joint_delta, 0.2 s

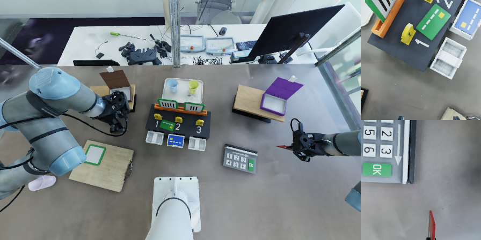R joints 43 -127 131 -58 113 -20, 267 -578 192, 8 -3 -100, 97 -23 8, 3. L joints -41 -114 -129 -71 -119 9, 382 234 270, 3 -8 -100, -95 -32 0, 63. Camera 192 -36 802, 35 0 -94, -1 -100 -1

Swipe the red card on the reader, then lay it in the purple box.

R517566485475345534497 L500500500500500500501
